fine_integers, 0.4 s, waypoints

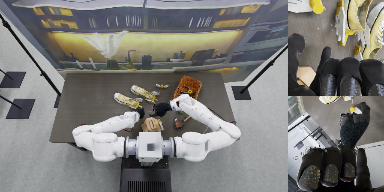R 295 -62 240, 0 21 -98, 8 -97 -21, 59, tips -21 -119 208, -12 -190 202, 2 -128 109, 15 -127 98, 24 -125 89. L 338 87 84, 10 40 -91, 71 -67 -22, 36, tips -19 136 193, -10 177 189, -18 123 105, -6 123 92, 0 126 80. Camera -151 42 1347, 47 -2 -88, 0 -100 2
29473,-6235,23955,-29275,-1102,-102,5900,-2146,-11893,20771,-1173,-19029,20198,231,-12847,10944,1514,-12699,9779,2436,-12513,8945,33831,8670,8361,-25729,-10477,-3531,3572,-1881,13638,19348,-1038,17683,18917,-1812,12267,10484,-600,12283,9246,-23,12590,8014

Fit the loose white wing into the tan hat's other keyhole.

28001,-5253,20809,-30119,-2950,-1814,6092,-2061,-11954,20768,-1105,-18954,20184,229,-12847,10943,1513,-12700,9778,2430,-12515,8937,36519,12005,7038,-24271,-11431,-4238,3599,-1881,13634,19350,-1039,17683,18918,-1812,12267,10484,-605,12285,9239,-29,12594,8007
